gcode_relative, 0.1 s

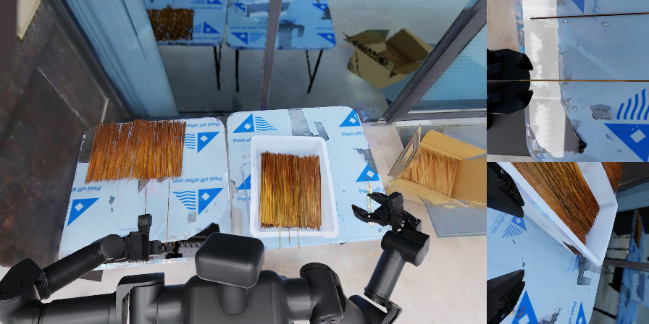R 377 -544 181, 70 40 -59, 49 -87 1, 82. L 214 302 77, 11 -20 -97, 5 -98 21, 2. Camera -2 -14 1288, 47 -3 -88, -5 -100 1

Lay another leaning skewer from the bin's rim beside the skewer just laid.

T2 G91 G1 X0.1 Y20.5 Z-11.2 A1.0 B0.1 C0.2 S0.0
